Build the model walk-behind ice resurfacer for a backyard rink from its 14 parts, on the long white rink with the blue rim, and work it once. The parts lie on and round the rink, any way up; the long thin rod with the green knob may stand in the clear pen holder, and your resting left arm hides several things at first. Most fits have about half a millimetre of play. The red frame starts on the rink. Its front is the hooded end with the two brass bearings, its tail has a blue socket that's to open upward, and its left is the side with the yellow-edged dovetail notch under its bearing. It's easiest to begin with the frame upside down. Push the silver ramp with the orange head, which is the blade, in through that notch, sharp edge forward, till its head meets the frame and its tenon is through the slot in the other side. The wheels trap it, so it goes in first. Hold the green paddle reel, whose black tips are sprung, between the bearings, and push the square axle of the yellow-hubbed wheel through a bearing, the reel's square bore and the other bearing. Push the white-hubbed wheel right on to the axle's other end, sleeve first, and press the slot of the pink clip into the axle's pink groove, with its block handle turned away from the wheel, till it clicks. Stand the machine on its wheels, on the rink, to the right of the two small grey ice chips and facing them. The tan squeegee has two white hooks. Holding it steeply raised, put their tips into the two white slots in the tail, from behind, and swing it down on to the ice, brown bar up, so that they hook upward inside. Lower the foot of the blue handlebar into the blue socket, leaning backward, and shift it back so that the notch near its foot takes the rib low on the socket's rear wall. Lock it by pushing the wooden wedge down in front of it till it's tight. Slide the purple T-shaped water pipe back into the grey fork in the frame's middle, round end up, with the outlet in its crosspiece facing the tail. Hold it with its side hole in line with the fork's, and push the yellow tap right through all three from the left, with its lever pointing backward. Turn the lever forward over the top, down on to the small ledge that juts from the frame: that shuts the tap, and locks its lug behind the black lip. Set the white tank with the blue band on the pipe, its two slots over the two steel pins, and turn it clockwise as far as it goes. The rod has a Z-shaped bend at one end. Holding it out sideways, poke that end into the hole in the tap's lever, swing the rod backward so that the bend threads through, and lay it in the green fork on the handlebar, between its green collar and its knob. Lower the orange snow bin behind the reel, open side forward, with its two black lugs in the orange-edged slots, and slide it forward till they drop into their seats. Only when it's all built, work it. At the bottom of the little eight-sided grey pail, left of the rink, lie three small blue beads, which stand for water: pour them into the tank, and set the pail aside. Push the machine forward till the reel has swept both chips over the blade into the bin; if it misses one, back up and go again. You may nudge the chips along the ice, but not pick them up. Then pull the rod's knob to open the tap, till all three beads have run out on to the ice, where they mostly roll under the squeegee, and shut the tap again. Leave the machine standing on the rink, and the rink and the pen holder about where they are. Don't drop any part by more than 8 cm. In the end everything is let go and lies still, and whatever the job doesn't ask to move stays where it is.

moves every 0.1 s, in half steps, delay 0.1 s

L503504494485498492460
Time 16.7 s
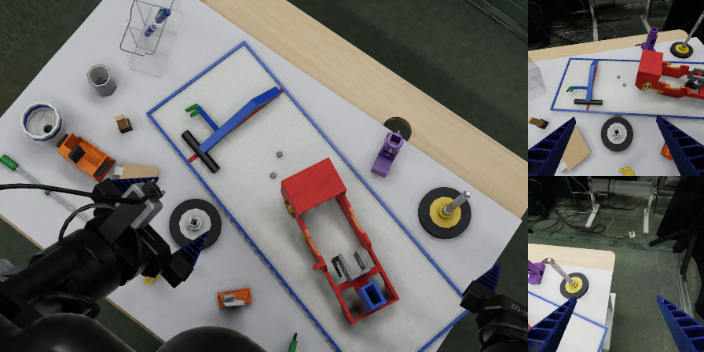C576 R585750276540559570587499451104e520714174 L466752302559558556569501427104e382688219

L510508488469498485460
L510506490467498486463
L510506490468498487482
L510506490467498488493
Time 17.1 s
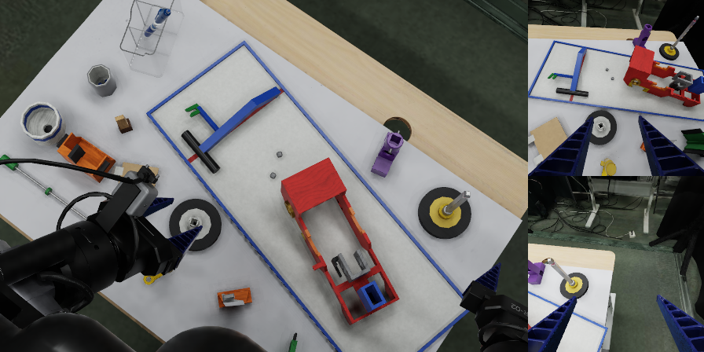C576 R585750276540559570587499451103e520714174 L468754299564563544569479431056e378688226

L510510488465498489500
L510510488464498492500
L508512489463498495500
L510510488465500498500
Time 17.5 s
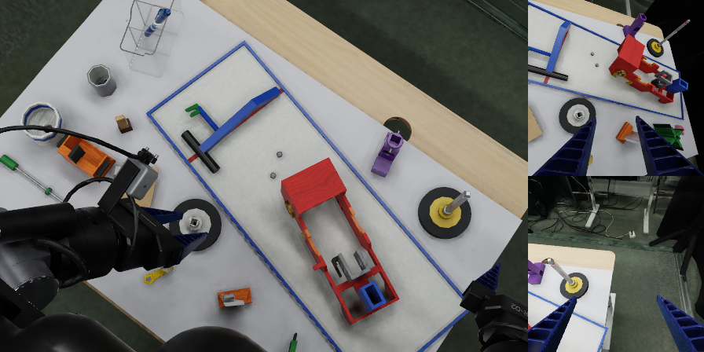C576 R585750276540559570587499451103e520714174 L470756296568568527568455442052e374689238

L510512488463500499500
L511510487462498502500
L508512489464498505500
L511512487464500508500
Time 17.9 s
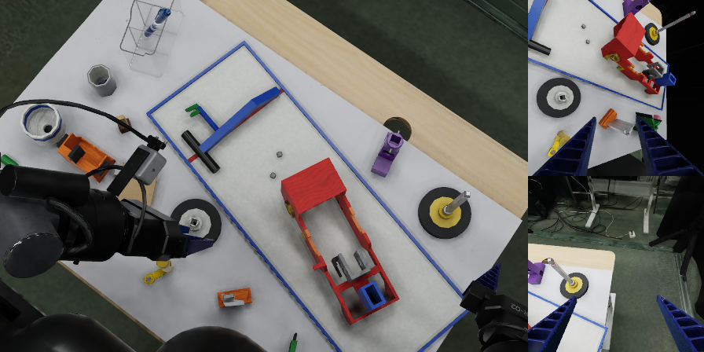C576 R585750276540559570587499451103e520714174 L473758292568573507569441458052e374692251

L510514488464498510500
L513512486466498513500
L511512483466498516500
L515510485469498519500
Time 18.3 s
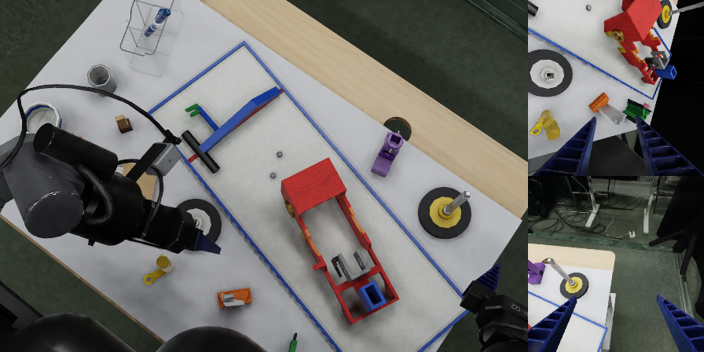C576 R585750276540559570587499451103e520714174 L475761288561578488575438476052e379696263

L512514484469498523500
L514512484472496524500
L512512484473494526500
L514512484476496527500
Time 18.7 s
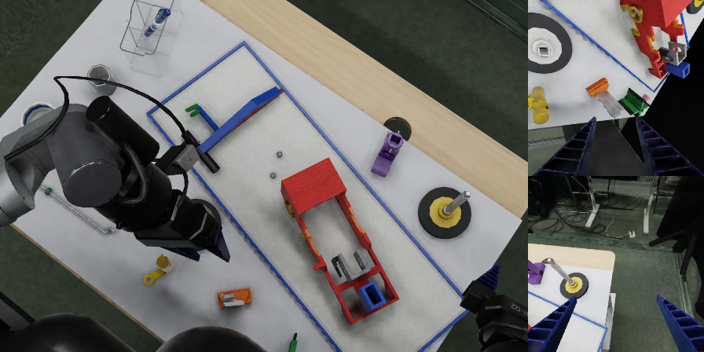C576 R585750276540559570587499451103e520714174 L477763284548583471585448492052e389701274

L514512484477494528500
L515512481479492529500
L513512482481492533500
L509508491490496519500
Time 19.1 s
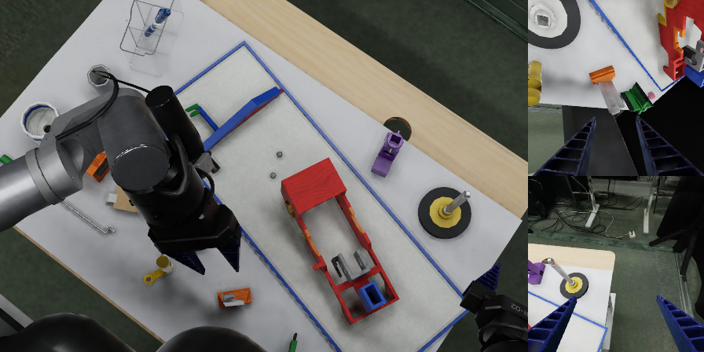C576 R585750276540559570587499451103e520714174 L479766280531586459595468504052e400704282

L508506494494496514500
L505508488492494523500e529492532
L510506490491494521500e532488539
L504506498497498511500
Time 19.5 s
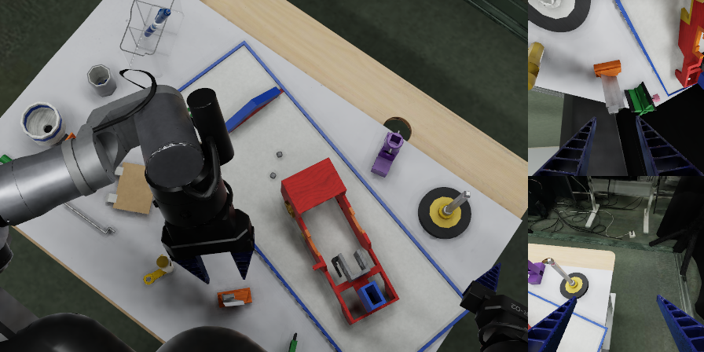C576 R585750276540559570587499451103e520714174 L481767278520587454598483510052e407704287

L500506496497496511500
L502506492495494516500
L507506492496494518500e528490526
L507506492496494518500e528486531
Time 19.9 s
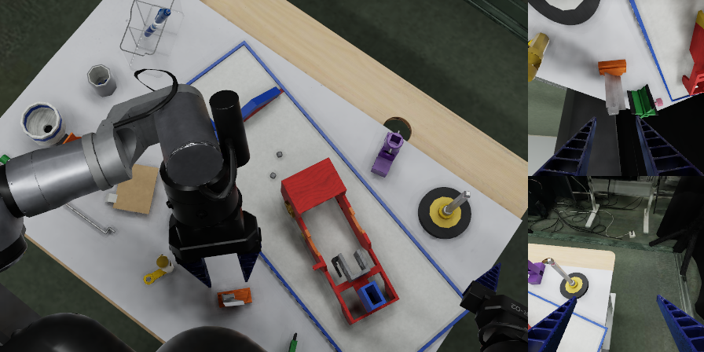C576 R585750276540559570587499451103e520714174 L481768277513587452599493514052e412704291

L502504499498498510500
hold
hold
hold
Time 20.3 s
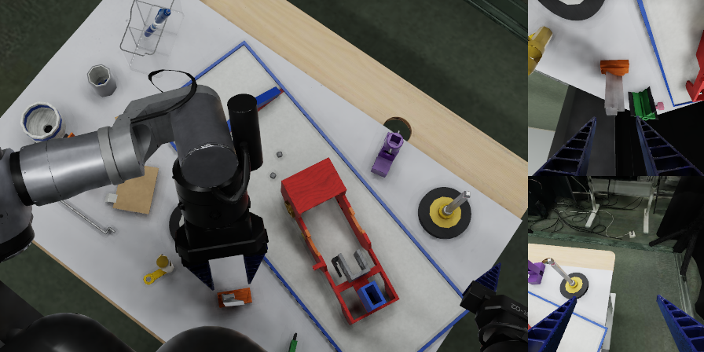C576 R585750276540559570587499451103e520714174 L482769276508587451599500516052e415702294

hold
L500508496
L500514491
L501518488
L501518488e500496504
L501518488e499494507
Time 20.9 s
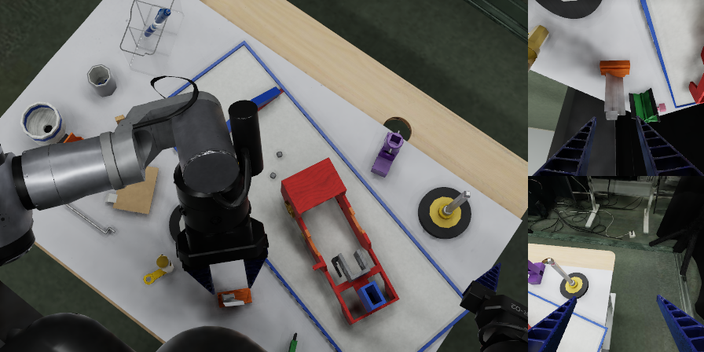C576 R585750276540559570587499451103e520714174 L482772274508587451599499516052e415703293

L498510496
L500510496
L501514493
L502518490
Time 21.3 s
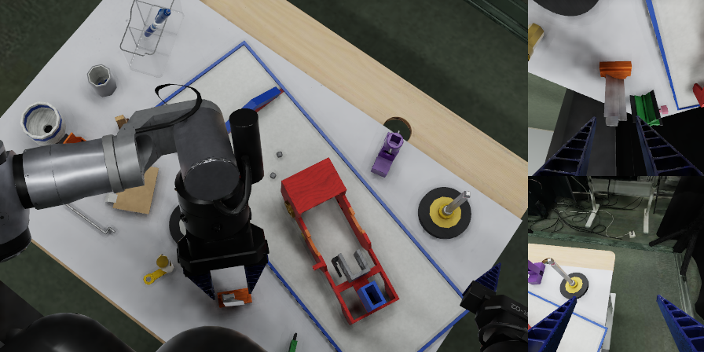C576 R585750276540559570587499451103e520714174 L482774273508587451599500516052e415702294

L500516491
L501512493
L501512493
L501512493
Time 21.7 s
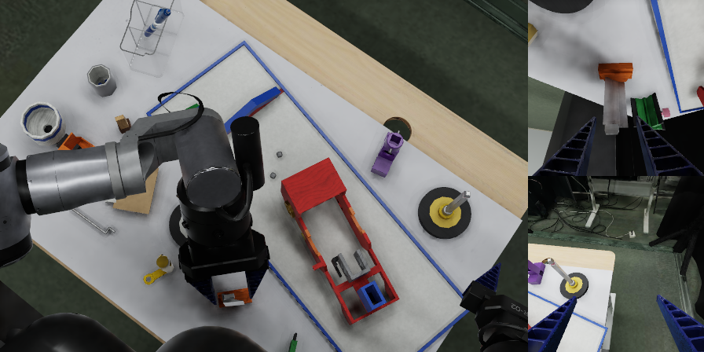C576 R585750276540559570587499451103e520714174 L483777271508587451599500516052e415703293

L499512494
L500510496
L501506497500500500460
L500502500500500500460
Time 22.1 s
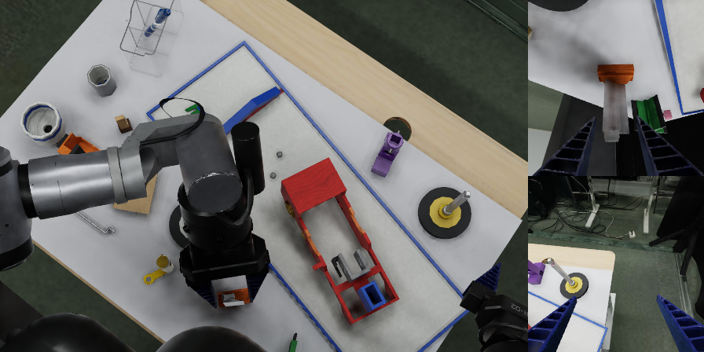C576 R585750276540559570587499451103e520714174 L483779270508587451599500516045e416704292

L500500500500500500463
L500500500500500500471
L500500500500500500471
L500500500500500500471
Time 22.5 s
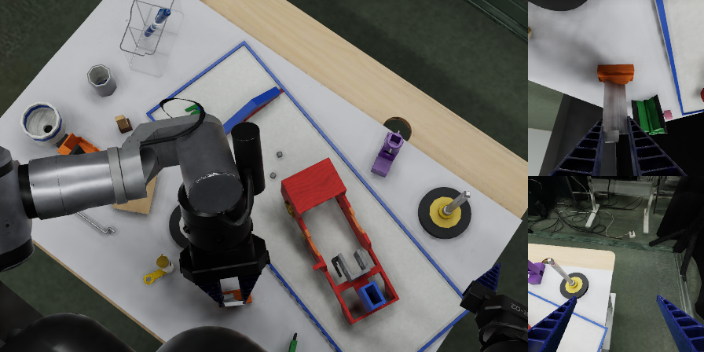C576 R585750276540559570587499451103e520714174 L483779270508587451599500516030e415704292

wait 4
R487490498506492494468 L503470501498500496490
R476482497513484491468 L504440500499500494490
R473484492513482491482e523476429 L507430501500500491490
R468478490516478487500e534468419 L514434497494500480490
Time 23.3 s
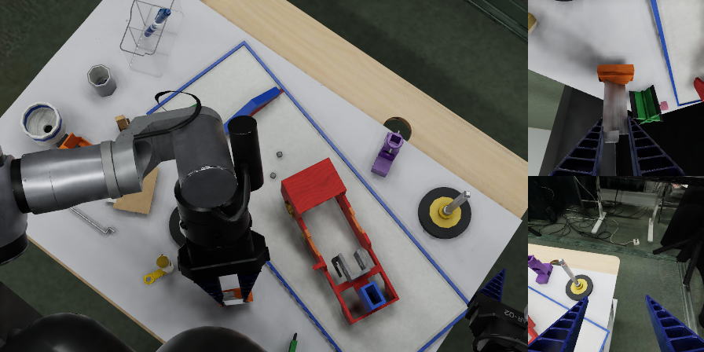C576 R582748276537552576590498457073e521712167 L483771270510586450599497516030e413702293

R457474491518472483500 L520438499490500469490
R453478489519472485500 L521442500488498465490
R456480490519474485500 L521444500488498465490
R458484489519474485500 L521446500491498466490
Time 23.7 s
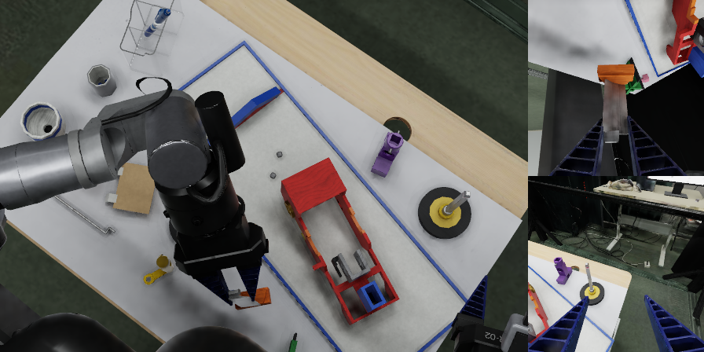C576 R574741275527536589596491475072e529704152 L487758270528578444596477517030e406701292

R455484488519472485500 L521446500491496466490
R455488488518472483500 L521446500488498465490
R456488490519472485500 L521446500489498467490
R457486491519472485500 L522448502489496467490
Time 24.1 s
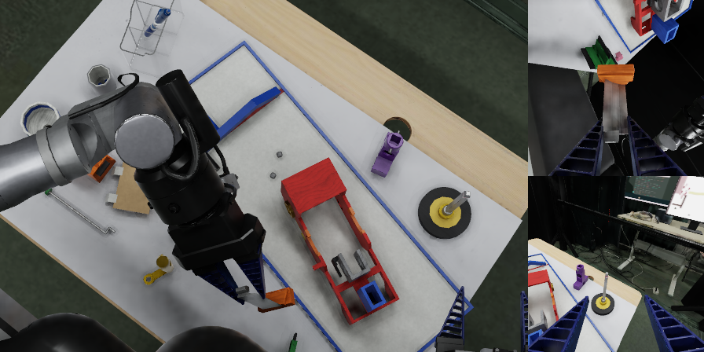C576 R565736272511519598598482492072e544692144 L492746269547563438587455520030e400701288

R457488491518472483500 L521446500488498465490
R454490490518472483500 L521446500488496468490
R457492491521472484500 L521446500488496468490
R459492490521472484500 L521448500488498465490
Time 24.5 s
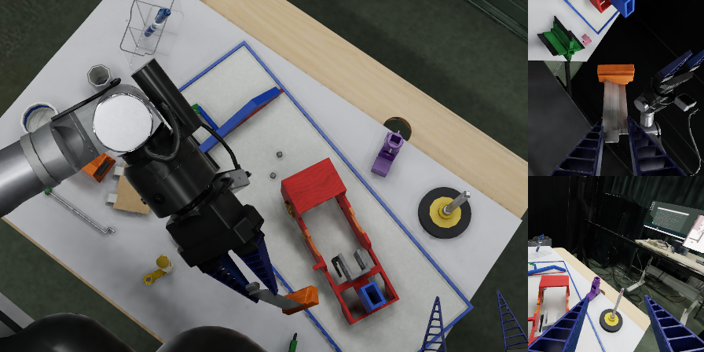C576 R556733271492503600595471509072e556686147 L496734269561544434573436525030e399703284

R460494492518472483500 L521448500489498467490
R460494492520472482500 L521448500488498468490
R461494491521472484500 L519446501487498466490
R461498491519474485500 L511470503492498481490
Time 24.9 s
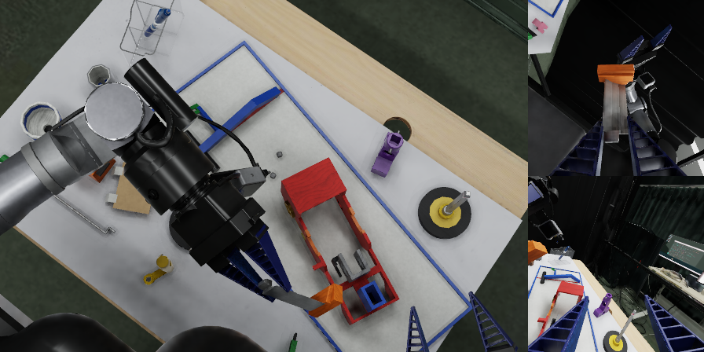C576 R547731268471490595587457522072e561687154 L500723268570521432554422532030e401706280

R460498492521474484500 L504494503
R460500492521472484500
R461500491520472482500
R461502491520474482500
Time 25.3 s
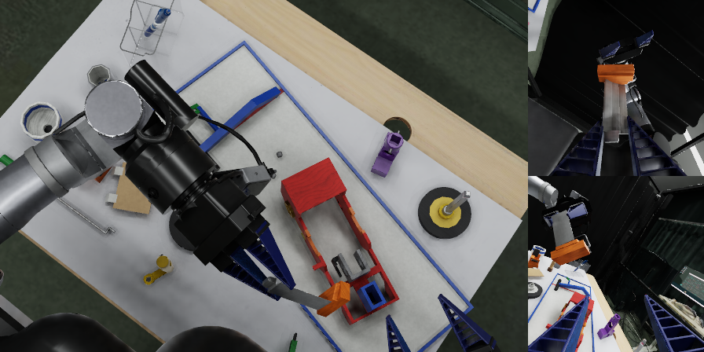C576 R538730266451480585576443531072e562691162 L501720269572516432550420534030e402707279

R460502492521474484500
R463504495519474485500
R470504495516478487500
R478504496512484489500
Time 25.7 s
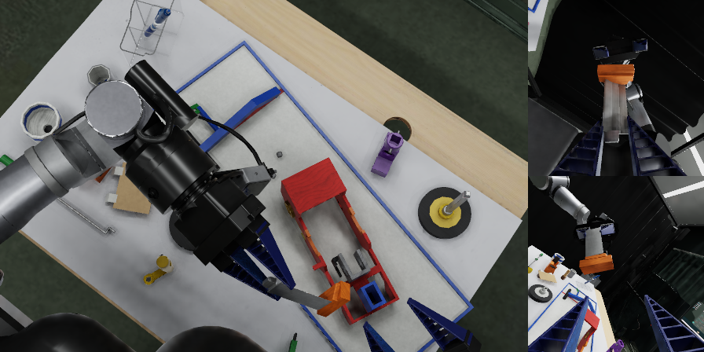C576 R529730264433475570563430535072e563695172 L501720269572516432550420534030e402707279

R487504498508492494500
R489502497507492496500
R486502496506490494500
R486502499506492494500
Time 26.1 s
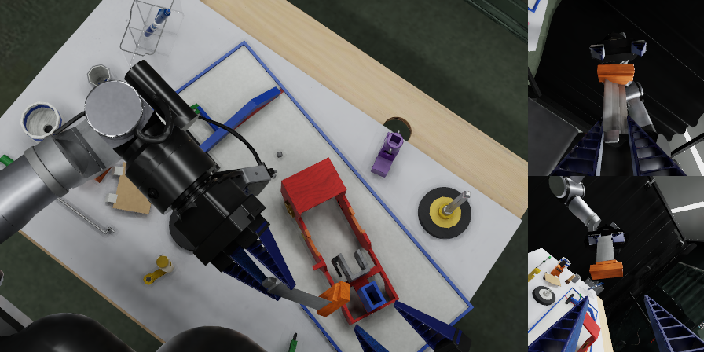C576 R526731263427474563556425535072e562697177 L501720269572516432550420534030e402707279

R487502498506492494500
R486502496506490494500
R487502498507492496500
R490502498505494497500
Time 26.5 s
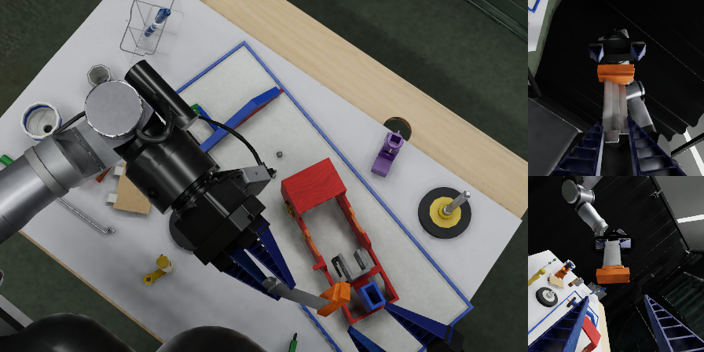C576 R524731263422475558551421534072e562697180 L501720269572516432550420534030e402707279

R495502498
hold
hold
hold
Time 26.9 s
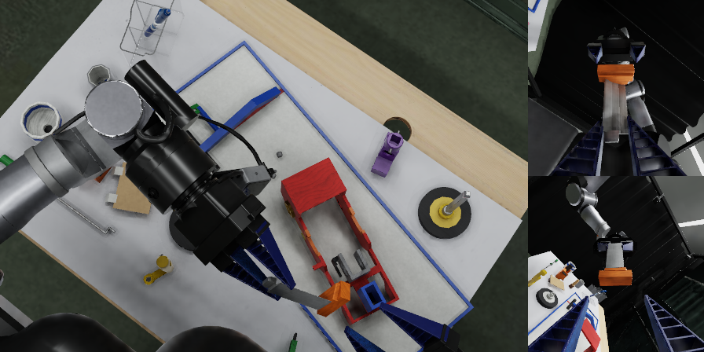C576 R523731263421474556550420534072e562698182 L501720269572516432550420534030e402707279

R484496508
R472492515
R473494512
R478496510
R481496510
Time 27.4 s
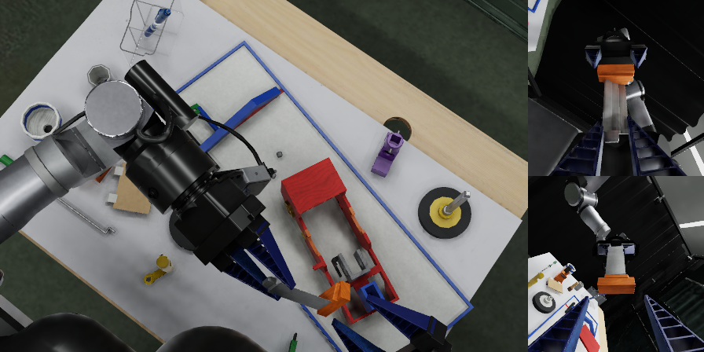C576 R518730265421474555550420534072e562698181 L501720269572516432550420534030e402707279

R484496508
R488498507
R488498507
R486498508
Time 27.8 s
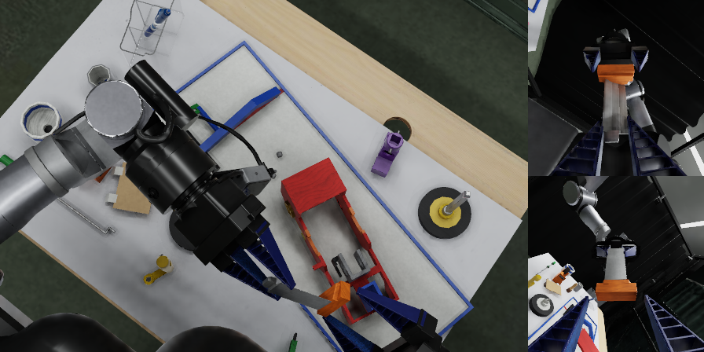C576 R516729267421474555550420534072e562698181 L501720269572516432550420534030e402707279

R489498506
R493500504
R495500503
R495500503500500500460
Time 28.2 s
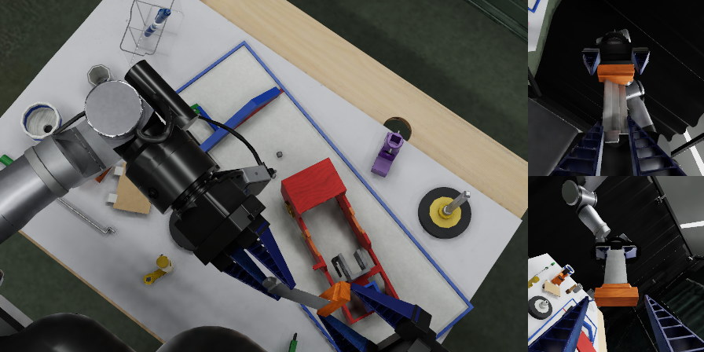C576 R514728268421474555550420534072e562698181 L501720269572516432550420534030e402707279

R497500499500500500460
R498502501498500501460
R498502501498500501460
R500502500500500500460
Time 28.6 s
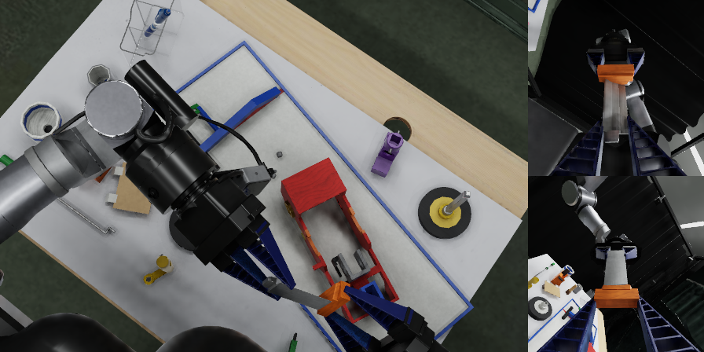C576 R514728269421474555550420534052e561698181 L501720269572516432550420534030e402707279

R500502500500500500460
hold
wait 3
L500500500500500500517
L500500500500500500517
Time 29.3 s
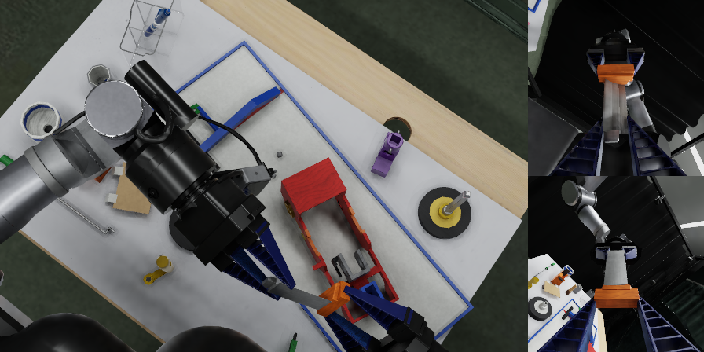C576 R513728269421474555550420534052e561698181 L501720269572516432550420534031e402707279

L500500500500500500513
hold
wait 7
R504494500504494491490 L481486519
R511488499508490482490 L462474539501498502500
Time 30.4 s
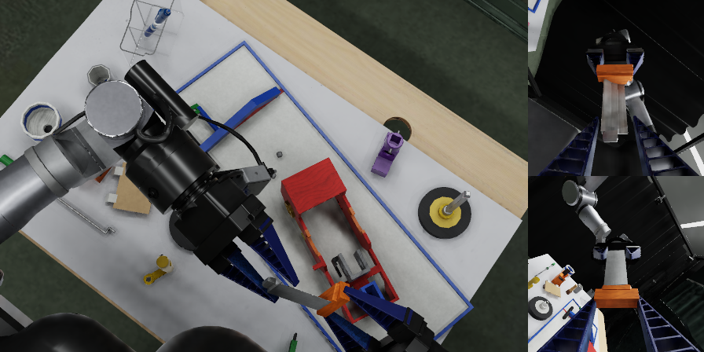C576 R513729268420475554548419534052e562698182 L501720269572516432550420534045e402706279

R514486501512488480490 L458474545503498505500
R511488499512488480490 L480456531503498510540
R513486500511488478490 L502440521506496515540
R515486499512488480490 L510434515507496512540
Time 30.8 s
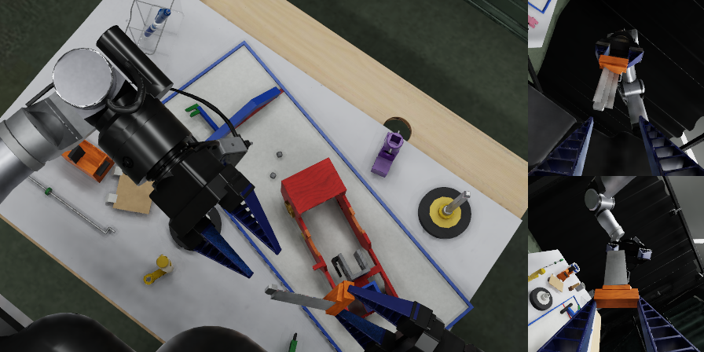C576 R516726268413483546534411532052e566694185 L495712277572521434554424535069e398702284

R516484500515484476490 L515462519510494519520
R518484500516482471490 L520488528513492529508
R523480501517482468490 L522516529513492534500
R520480499517482468490 L524536528513492534500
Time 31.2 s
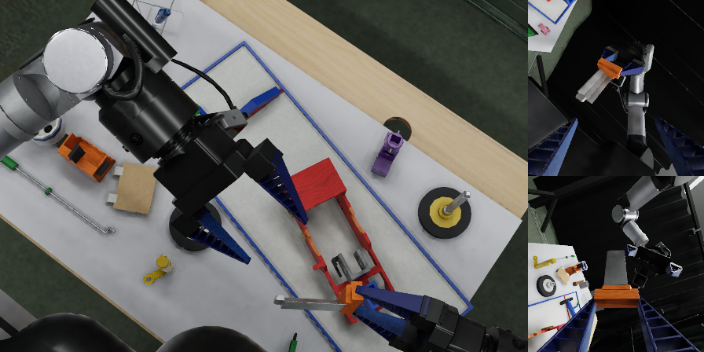C576 R519723268406496534513404525052e572687189 L499706282570538440566432533099e397696293

R521478500518482470490 L521548527512492532500
R519478501518480470490e528450526 L522550529512490532500
R519480501518480470490e528446526 L521554532512490535500
R520482499517480468490 L523554531512492535500
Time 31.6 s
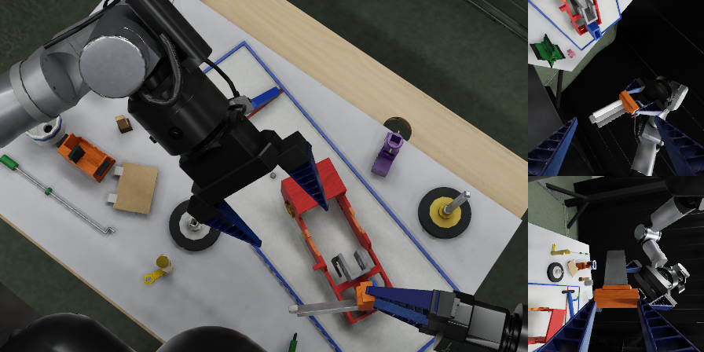C576 R523719268403514522488401512052e577678193 L504717289562560449578447533099e403691301

R519482497517480468490 L521556532512490535500
R520480499518482470490 L520554530511490533500
R520480499516482471490 L522554529511492533500
R521480500515482469490 L523556531512492535500
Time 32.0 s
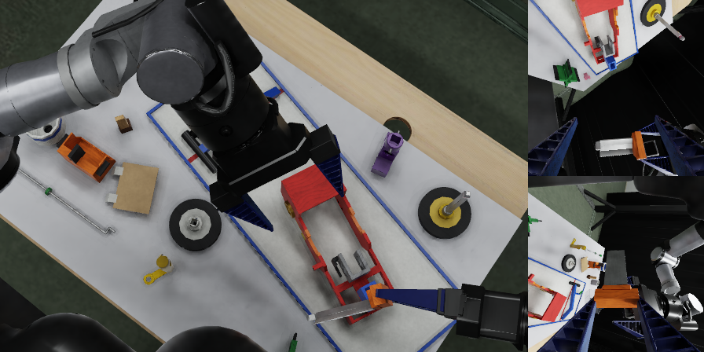C576 R528716268407536511463407496052e581667197 L509730296546580460587468536099e415687308

R519478501518480470490 L522558529512490535500
R521480500516480471490e511444512 L520560530511490533500
R513486500510488481490e508456507 L512538518506494520500
R512490501508492485490 L508542514504496516500
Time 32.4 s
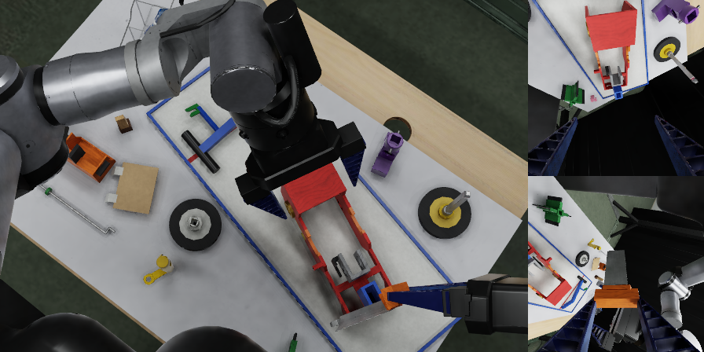C576 R531712268414552504449416482052e583659199 L513740301531589468590483540099e428685311

R511492499508490482490 L508562519506494520500
R514488501512488480490 L510568515507494521500
R514488501512488480490 L508568514504494516500
R514486501512488480490e504458503 L506570511502496512500
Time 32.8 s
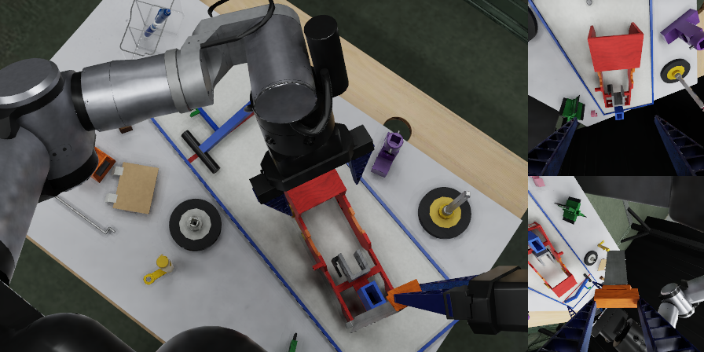C576 R533711267422562502440425472052e584653200 L515752305521594473590492542099e436686310

R513484502512488480490e502456504 L503574510504496512500
R509492500507492487490 L503542505504498507500
R509494500507492487490 L500544504501498506500
R513492500508490482490 L502560508502498508500
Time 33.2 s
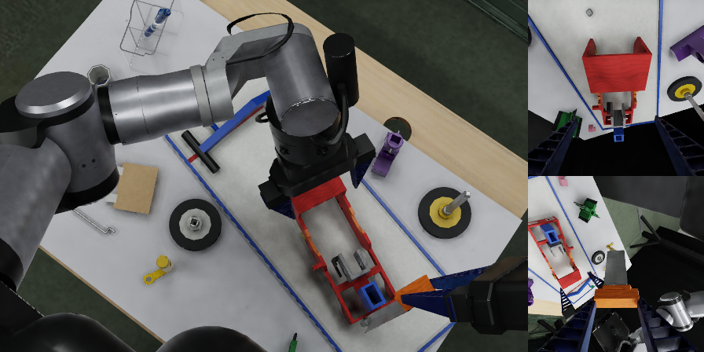C576 R535708268429571501434435462052e584647200 L516763306516596475590497544099e443688307

R515486503512488480490 L498574505502498508500
R510492502508494489490 L499544507
R513488502509490484490e498464496 L496516502
R519484501515484474490e496452497
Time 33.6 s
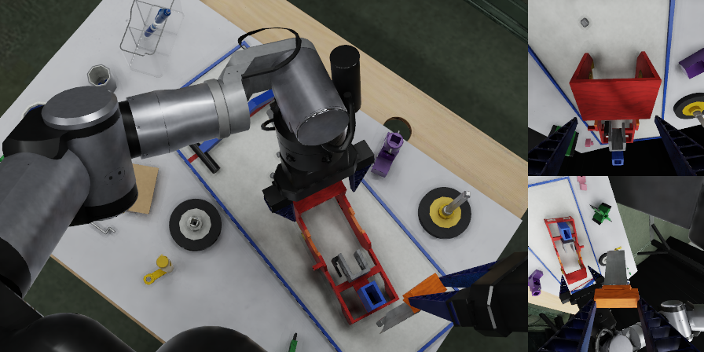C576 R538707268438578501430445454052e584643199 L516774307512596476589500545099e448690304

R522478504517482468490
R521482500517482468490
R519480501518480470490
R519478501518480470490
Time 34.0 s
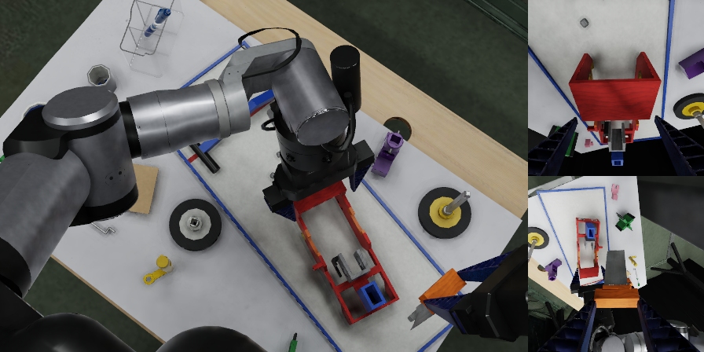C576 R542703268457590504427468439052e583634198 L517774307512596476589499545099e448690304

R520480503514482472490
R515482503513486477490
R512486501510490481490
R507492501506494490490e495478491
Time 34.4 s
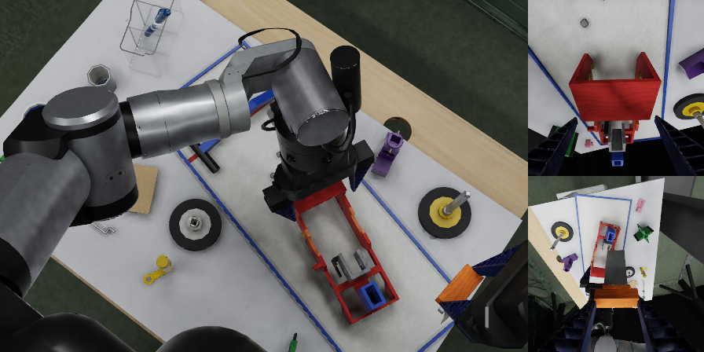C576 R546700268473596509431487429052e583629196 L517774307512596476589500545099e448690304

R506492503507494492490e494478494
R512492501507494487490
R512490501509492486490
R510492502509492486490
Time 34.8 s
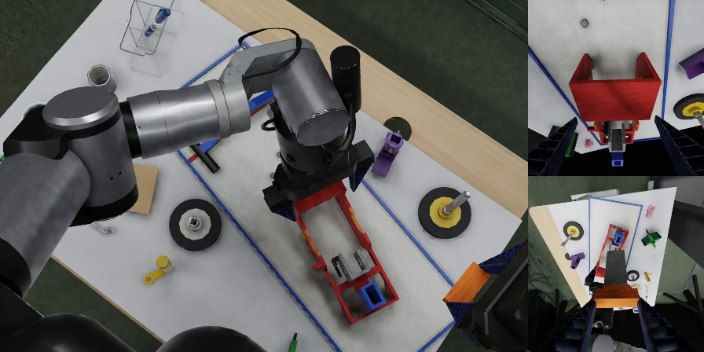C576 R548698268481597513434496425052e582626195 L517774307512596476589500545099e448690304

R508492502505492488490
R503494501502496495490
hold
hold
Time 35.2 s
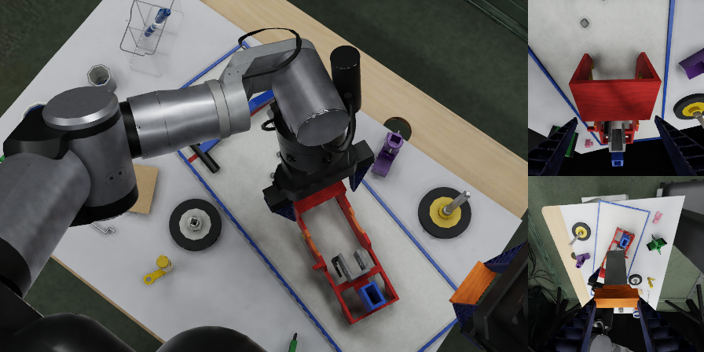C576 R549697268486598515437502423052e581625194 L517774307512596476589500545099e448690304

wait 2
L501506497
L503514496
L502518495
L499520494
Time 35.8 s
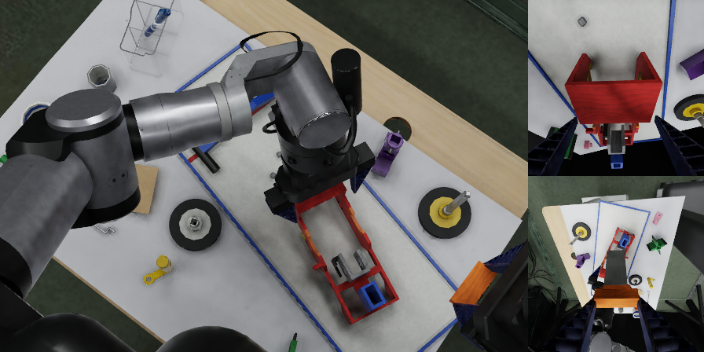C576 R549697268486598515437503423052e581625194 L517776307512596477589499545099e449691303

L501520493
L500514496
L498512496
L500516496
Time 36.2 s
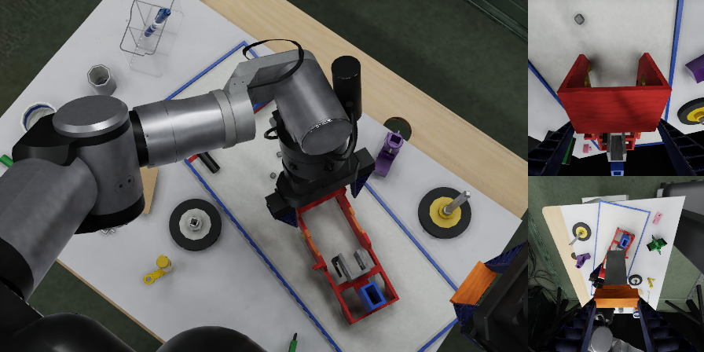C576 R549697268486598515437503423052e581625194 L517779306512596477589499545099e450691302

L501520493
L500518496
L498514496
L499512498
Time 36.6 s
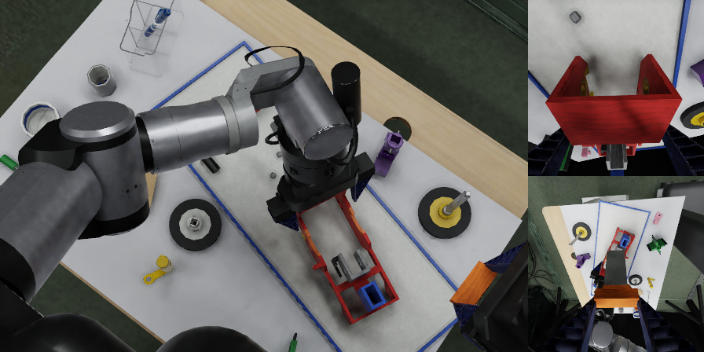C576 R549697268486598515437503423052e581625194 L518782305512596477589499545099e452692300

L500512496
L500512496
L501510497
L498504501498500501460
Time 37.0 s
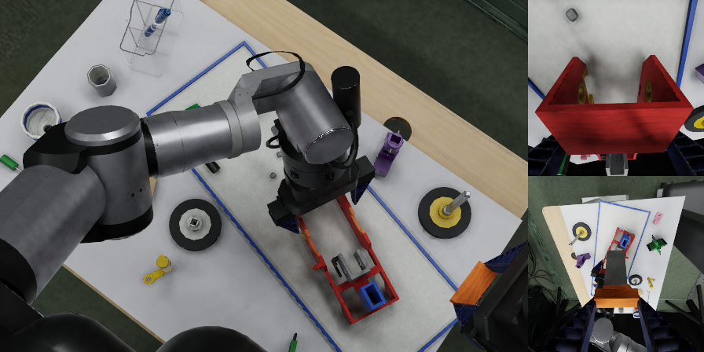C576 R549697268486598515437503423052e581625194 L518784304512596476589499545099e453693299

L498500501498500501460
L500498500500500500460
L501498497500500500460
L501498497500500500460
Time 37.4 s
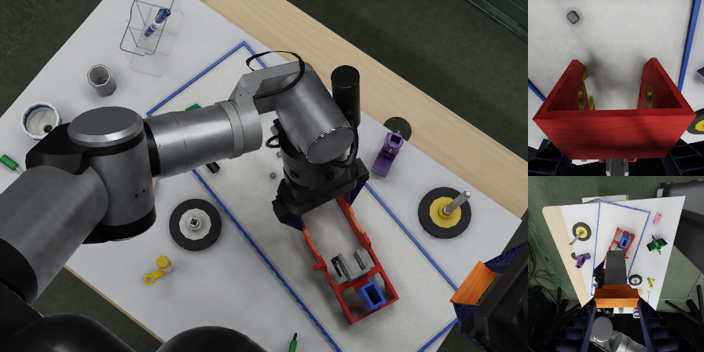C576 R549697268486598515437503423052e581625194 L518785304512596476589500545082e453693299

L500500500500500500460
hold
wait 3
R486502525499500503490 L496470493496498500490
R473506551498500505490 L493440488491494500490
